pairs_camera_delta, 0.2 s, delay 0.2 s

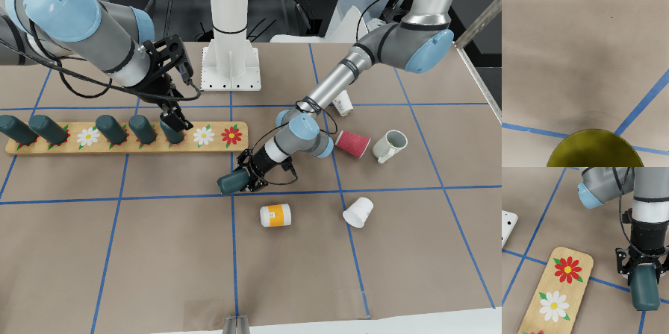R -164 -135 583, 28 25 93, 34 88 -34, 88. L -42 49 809, -64 54 55, 39 84 -37, 69. Camera 810, 5 -41 -91

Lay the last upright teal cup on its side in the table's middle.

R: grip=-1 | L: position x=-3 y=+9 z=+19 rotation rx=+0.0 ry=-0.2 rz=+0.1 grip=-41
